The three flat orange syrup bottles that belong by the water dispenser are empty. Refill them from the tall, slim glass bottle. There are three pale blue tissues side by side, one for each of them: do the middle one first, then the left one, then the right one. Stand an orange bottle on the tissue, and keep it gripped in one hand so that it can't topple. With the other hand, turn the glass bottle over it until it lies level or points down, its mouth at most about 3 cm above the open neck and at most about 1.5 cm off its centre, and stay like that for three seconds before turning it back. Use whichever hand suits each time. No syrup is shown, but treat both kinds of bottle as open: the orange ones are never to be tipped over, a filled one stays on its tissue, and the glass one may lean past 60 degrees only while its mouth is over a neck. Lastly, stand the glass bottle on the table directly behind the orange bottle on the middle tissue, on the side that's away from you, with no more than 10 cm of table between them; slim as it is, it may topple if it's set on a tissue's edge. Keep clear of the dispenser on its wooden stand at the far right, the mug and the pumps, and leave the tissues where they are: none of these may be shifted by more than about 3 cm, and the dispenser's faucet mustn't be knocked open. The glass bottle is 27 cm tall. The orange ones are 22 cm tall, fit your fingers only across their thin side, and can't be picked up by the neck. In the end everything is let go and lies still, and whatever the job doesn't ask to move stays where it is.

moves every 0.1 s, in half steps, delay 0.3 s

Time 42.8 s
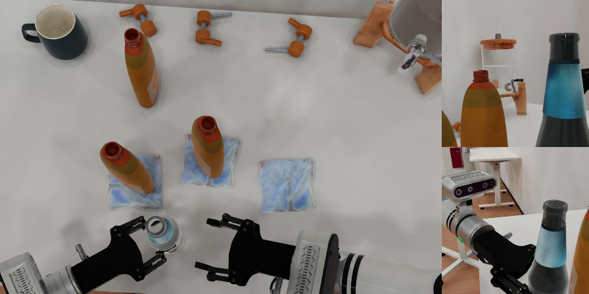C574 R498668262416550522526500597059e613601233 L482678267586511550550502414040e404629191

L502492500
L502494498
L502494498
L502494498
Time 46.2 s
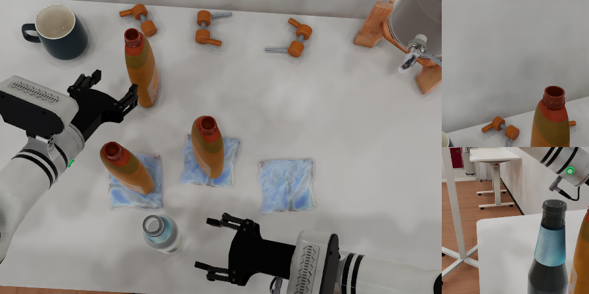C574 R498668262416550522526500597059e613601234 L461667326531553579593501463058e390614233

L504500499
L504500497
L504500497
L504500497
L504500497
L504500497
L504500499
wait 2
R488506502
R475514507
R463522509 L507508513
R456524513 L511518526
R453524511 L517524535
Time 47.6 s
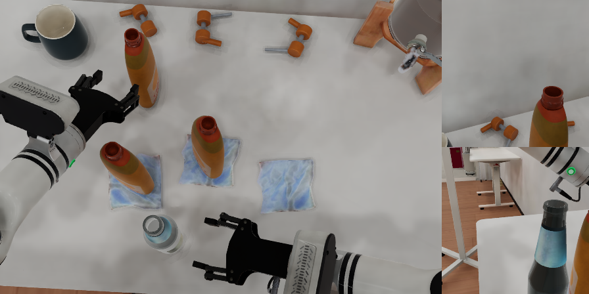C574 R496669262416550522525500597059e611603236 L462667325531553579593501463058e391615234

R455522509 L520528541
R458522506 L522526541
R463520507 L522524539
R467520506 L519520535
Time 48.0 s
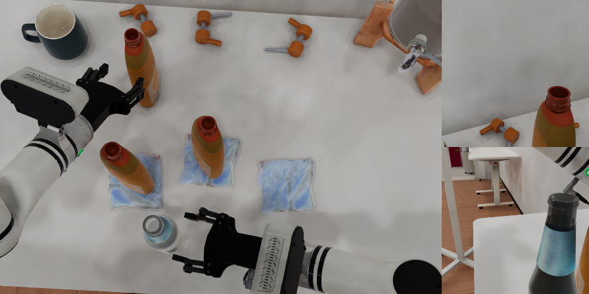C574 R488674265416550522526499597059e605608243 L463671331531553579593501463058e394617237

R470518504 L515518528
R482510501 L511510516
R492504500498500500460 L507504507500500500460
R500504500500500500460e500506492 L502500502500500500460
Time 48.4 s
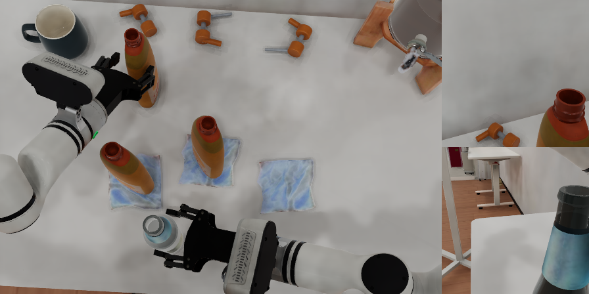C574 R480678267416550522526499597059e599613247 L467677339531553579593501463058e399619242

R502504500500500498460e502506491 L500500500500500500460
R502504500498502498462 L498500500500500500461
R502504500496502501462 L498500500500500500461
R502504500498502500462 L498500500500500500461
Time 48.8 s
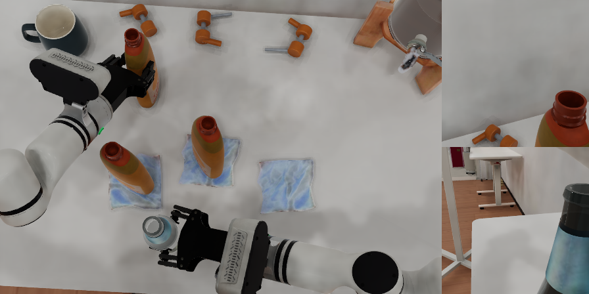C574 R479678266416550522524498597039e597615248 L468677340532553579593501462039e401620244

R502494500 L496490501
R502484500 L496482501
R500470498 L498468502
R498464498 L498460502
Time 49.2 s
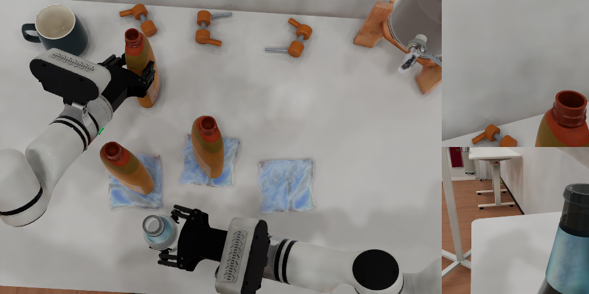C574 R480678267416550522525500597039e597615247 L468677340532553578593500462039e400619244

R500476498 L497472505
R500492500 L495488505
L496496503
L496496503
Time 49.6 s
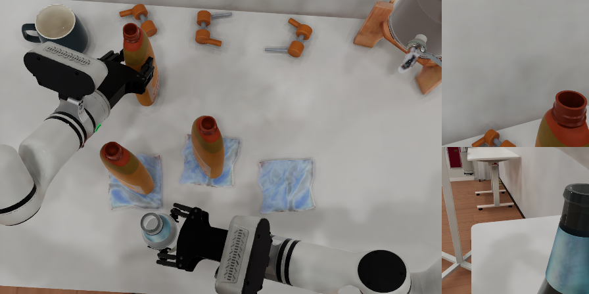C574 R480672267416550522526500597039e598611250 L468671340532553578593500462039e399616245

L498496502
L498496502
L498496502
L498496502
L498496502
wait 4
R509486502
R515472505
R538468519504500497490
R559470531505502495490
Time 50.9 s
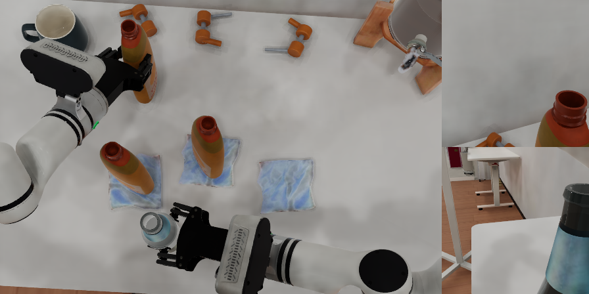C574 R480672267417550522526500597039e598609251 L468671340532553579593500462039e398616246

R586482547509504492490 L504484499
R604490553509504492490 L508470498500504500490
R616502561508506490490 L526456497500510500490
R619508567510506490490 L538450495498514500490
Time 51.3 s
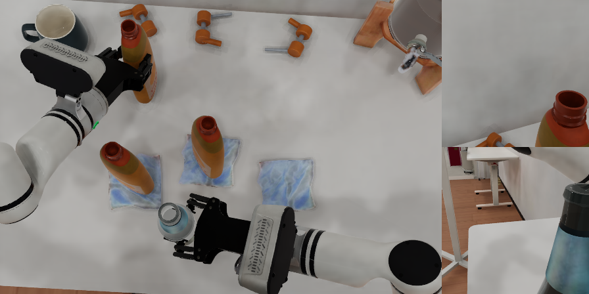C574 R488666270417551523526498597039e604601249 L468671340531553579593500463039e398615246

R610512575511504494490 L561452486500520500490
R603514580511504496490 L572458484500522500490
R593512582511504496490 L585470476500524500490
R586510585514504497490 L591472474502524500490
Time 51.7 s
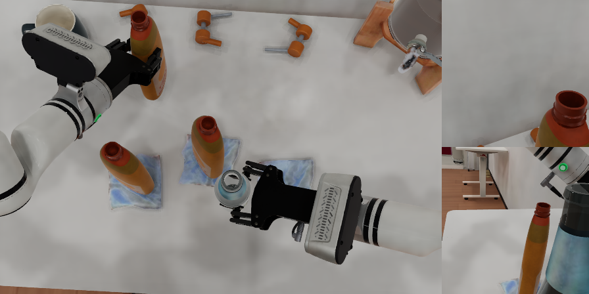C574 R512665286421553530528487595039e614593237 L475661339539554575589501454039e398607252

R579508593516504499490 L592482468502524498490
R575508594516504501490 L595486465502524498490
R566506587518504501490 L592492458500524498490
R557502583520504500490 L591494452500524498490
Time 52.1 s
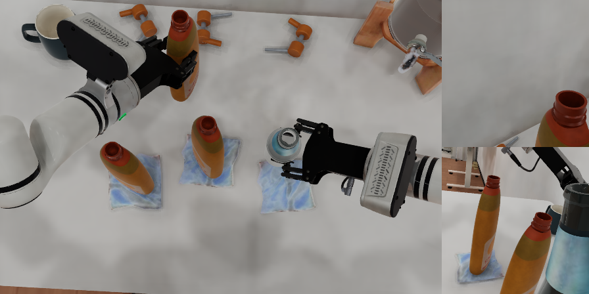C574 R529667302423552537529477593039e614596233 L490656335549553569581501442039e401602258

R541500563520502498490 L583498443500524498490
R532498551522502498490 L579500436498524500490
R515496528518500499490 L572506427498524500490
R509498515512502498490 L567510424498524500490e521520504
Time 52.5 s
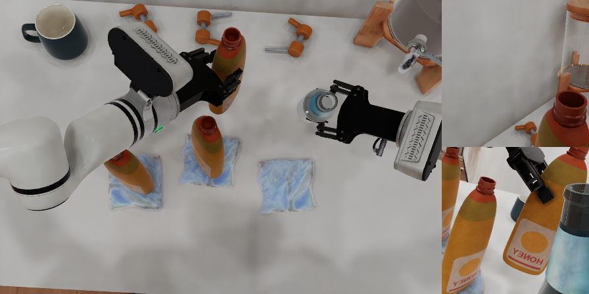C574 R544670319425548546530464588039e611603235 L507654326560553561570502429039e407601263

R503498506 L561520423498524500490e520528500
R505498505 L556526422496522499490
R503496504 L552538423496522499490
R503496504 L553542425497522496490
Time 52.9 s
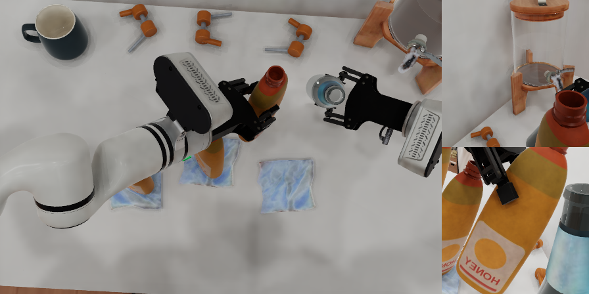C574 R547670324426545550529454584039e609607236 L521655312569553549557503418039e412603265

R505498503 L545552436498518498490
R505498505 L540556445498514498490
R505498505 L528556466500510498490
R505496505 L518554478497506496490
